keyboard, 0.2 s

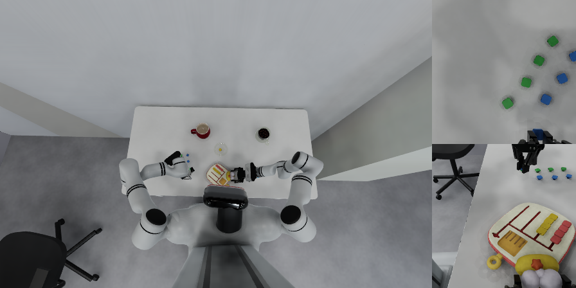R 103 1239 192, -70 71 1, 1 0 100, 52. L -171 1220 196, 0 100 0, 81 0 59, 12. Camera 1264, 0 95 30, 100 0 0

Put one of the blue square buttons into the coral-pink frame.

R> x6 L> d28 r5 s9 q2 x12
